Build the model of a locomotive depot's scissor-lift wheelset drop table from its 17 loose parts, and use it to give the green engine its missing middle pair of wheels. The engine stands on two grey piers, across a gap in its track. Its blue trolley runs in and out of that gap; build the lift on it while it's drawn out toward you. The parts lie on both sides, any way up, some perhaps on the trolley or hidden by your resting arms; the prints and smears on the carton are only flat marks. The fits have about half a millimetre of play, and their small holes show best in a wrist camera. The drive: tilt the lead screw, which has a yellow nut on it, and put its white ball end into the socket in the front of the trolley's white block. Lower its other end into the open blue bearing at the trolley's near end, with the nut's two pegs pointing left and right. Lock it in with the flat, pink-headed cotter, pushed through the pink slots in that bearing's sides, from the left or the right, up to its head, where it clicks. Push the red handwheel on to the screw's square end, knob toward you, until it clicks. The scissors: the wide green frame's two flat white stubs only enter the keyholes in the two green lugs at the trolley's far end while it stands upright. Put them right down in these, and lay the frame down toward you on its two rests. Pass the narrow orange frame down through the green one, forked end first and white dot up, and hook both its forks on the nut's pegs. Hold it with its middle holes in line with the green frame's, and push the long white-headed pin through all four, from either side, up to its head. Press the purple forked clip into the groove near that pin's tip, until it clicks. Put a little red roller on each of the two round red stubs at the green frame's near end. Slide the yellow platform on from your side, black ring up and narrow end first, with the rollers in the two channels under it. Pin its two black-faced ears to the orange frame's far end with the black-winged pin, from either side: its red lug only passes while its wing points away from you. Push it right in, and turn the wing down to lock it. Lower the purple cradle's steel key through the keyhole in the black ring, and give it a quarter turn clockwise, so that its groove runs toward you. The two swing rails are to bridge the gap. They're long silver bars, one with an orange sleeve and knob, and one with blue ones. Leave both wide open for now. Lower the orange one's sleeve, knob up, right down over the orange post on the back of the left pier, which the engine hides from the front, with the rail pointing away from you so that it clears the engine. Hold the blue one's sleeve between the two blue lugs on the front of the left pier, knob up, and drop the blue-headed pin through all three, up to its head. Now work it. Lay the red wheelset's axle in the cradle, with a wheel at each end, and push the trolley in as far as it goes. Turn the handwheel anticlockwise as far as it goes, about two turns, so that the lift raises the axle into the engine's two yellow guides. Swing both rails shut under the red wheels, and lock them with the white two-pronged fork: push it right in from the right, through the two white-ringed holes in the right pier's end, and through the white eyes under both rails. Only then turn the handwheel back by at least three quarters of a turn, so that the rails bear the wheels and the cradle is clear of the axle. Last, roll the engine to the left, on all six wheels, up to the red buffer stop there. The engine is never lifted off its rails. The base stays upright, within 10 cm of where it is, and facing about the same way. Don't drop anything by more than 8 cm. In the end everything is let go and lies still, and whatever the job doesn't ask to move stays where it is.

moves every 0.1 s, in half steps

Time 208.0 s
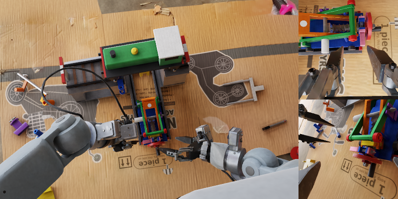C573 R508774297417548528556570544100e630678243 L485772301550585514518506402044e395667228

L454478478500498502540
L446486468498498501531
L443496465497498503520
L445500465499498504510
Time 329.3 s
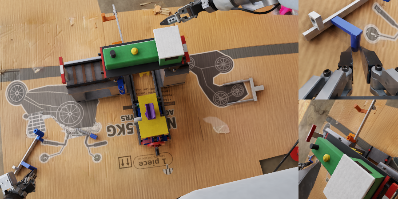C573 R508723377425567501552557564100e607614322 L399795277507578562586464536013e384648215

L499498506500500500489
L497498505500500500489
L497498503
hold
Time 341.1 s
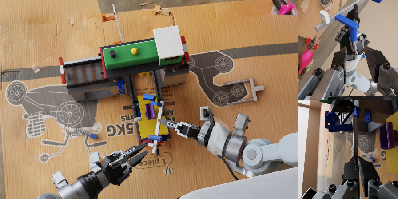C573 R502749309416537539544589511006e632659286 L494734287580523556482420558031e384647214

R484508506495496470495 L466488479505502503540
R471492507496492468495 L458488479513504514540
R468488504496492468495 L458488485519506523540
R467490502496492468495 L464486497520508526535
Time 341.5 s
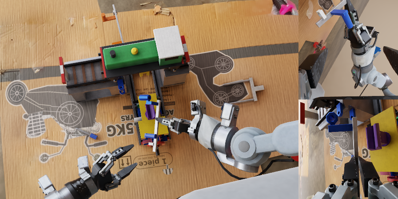C573 R500751311428560534566575509006e629655293 L486732283579526555494414550086e382640211

R467490502496490468495 L469486509522508526522
R468492504498492468495 L470490521524506527509
R469494507498492468495 L466494527524506527500
R466494504496492468495 L465502534524508527500
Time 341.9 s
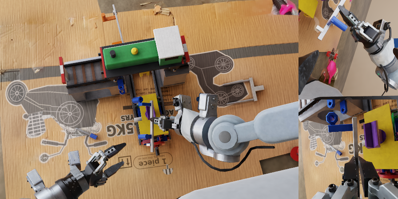C573 R496753311444578528583555510006e619655303 L481731285577532555514407535101e381634210

R468494511496492468495 L463506542524508527500
R467494510496492468495 L458514551524506527500
R471498515498494467495 L455518557524506529500
R471498515498494468495 L456524561522506526500
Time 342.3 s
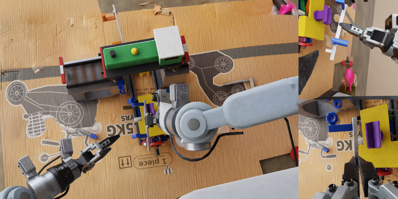C573 R492754312465591522593533512006e603655313 L473734294574537556533407518101e381634211

R474500514497494470495 L459524566521506524500
R480498515499496481495 L466520551514504518500
R481500512500496484495 L468518554515504516500
R485504511498496477495 L465524559516504518500
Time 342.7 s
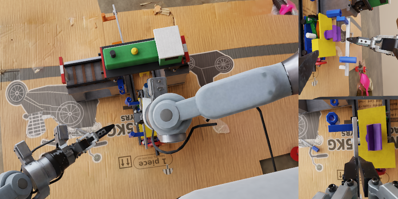C573 R490754313480596518597517515006e589655319 L468739304571540557545411506101e381638214

R479500509497496479495 L464526563516504518500
R481510520499498481495 L462526563516504518500
R484520521499498481495 L464526563516502517500
R484520521500498484495 L465524557513502516500
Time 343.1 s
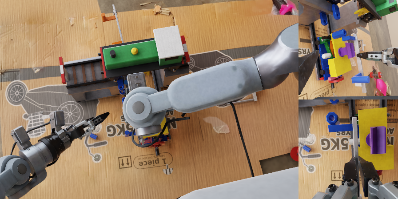C573 R487757315494598516598503518006e576655321 L462745314568542559556417495101e383643218

R490512516500498490495 L476516537508502510500
R493512513 L479510534508500508500
R497514512 L482510532508500508500
R498514508e491492504 L482510531506502508500
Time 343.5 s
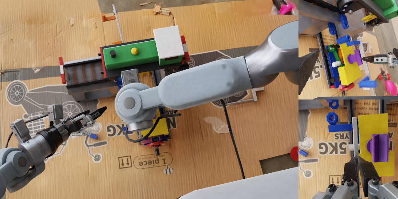C573 R486760318497599516598500518006e572655321 L459748320567543560560421490101e383646221

R497512503e488490505 L483506529505500505500
R496506507 L486504523505500503500
R497502505 L489504518
L489504518503500505500
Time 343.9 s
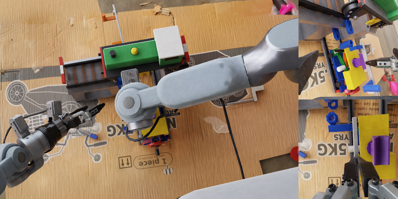C573 R486761318497599516598500518006e571654322 L457750323566544561562422488101e384648223

L489504520505500505500
L489502520505500505500
R496500499 L490502516
L493498513
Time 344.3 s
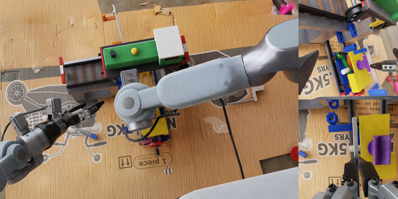C573 R485761318497599516598500518006e571654322 L456751325566544561564424486101e385649224

L496496509
L494496507
L494496507
L496496507
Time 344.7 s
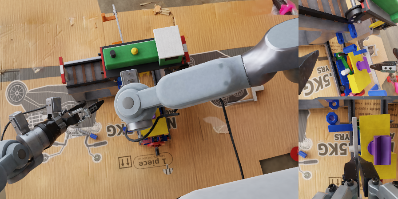C573 R485761318497599516598500518006e571654322 L456750325565544562564424486101e385649224

L497498505
hold
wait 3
R499500506
R497500512
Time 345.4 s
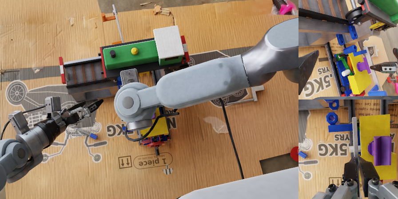C573 R485761319497599516598500518006e571654322 L456750326565544562564425486101e385649224

R499500514
R497498514
R496498516
R496498516
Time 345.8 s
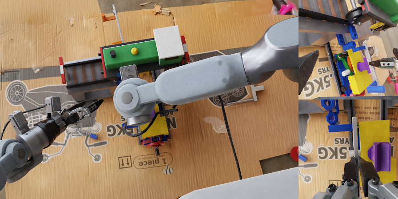C573 R485761321497599516598500518006e570654322 L456750326565544562564425486101e385649224

R497498514
R496500517
R500500500
R500500500500500500495
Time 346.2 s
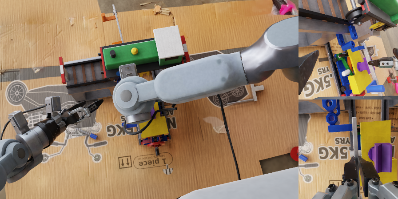C573 R484761322497599515598500519006e570654322 L456750326565544562564425486101e385649224

hold
hold
hold
hold
R498498508
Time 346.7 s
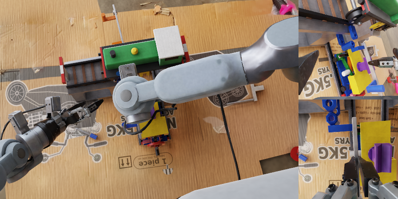C573 R484761322497599515598500519006e570654322 L456750326565544562564425486101e385649224

R499498514502502500495
R498498518
R497496522506502501495
R500500500500500500495
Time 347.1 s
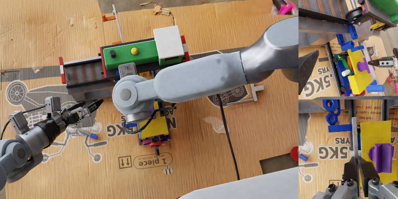C573 R484762322497599515598500519006e570654322 L456750326565544562564425486101e385649224

R500500500
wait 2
R502498499506502501495
R504494493510504502495
R504496491508502502495
R506500493
